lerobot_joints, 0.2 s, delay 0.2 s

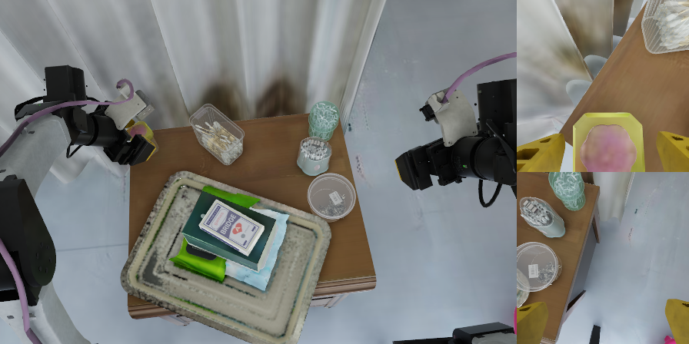R joints 4 73 68 -54 -8 -13, 312 -265 211, 50 17 -85, 33 -94 0, 87. L joints 3 119 86 -36 29 50, 467 253 70, 34 -46 -82, -80 -60 1, 68. Camera 16 26 847, 41 -1 -91, -7 -100 -2
{"right_j1.pos": 4.3, "right_j2.pos": 73.2, "right_j3.pos": 68.4, "right_j4.pos": -54.4, "right_j5.pos": -7.9, "right_j6.pos": -13.3, "right_grip.pos": 92, "left_j1.pos": 2.7, "left_j2.pos": 118.6, "left_j3.pos": 85.9, "left_j4.pos": -36.3, "left_j5.pos": 28.5, "left_j6.pos": 50.3, "left_grip.pos": 72}

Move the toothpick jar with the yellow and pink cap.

{"right_j1.pos": 4.3, "right_j2.pos": 73.3, "right_j3.pos": 68.4, "right_j4.pos": -54.4, "right_j5.pos": -7.9, "right_j6.pos": -13.3, "right_grip.pos": 91, "left_j1.pos": 2.7, "left_j2.pos": 118.6, "left_j3.pos": 85.4, "left_j4.pos": -35.6, "left_j5.pos": 27.9, "left_j6.pos": 49.9, "left_grip.pos": 55}
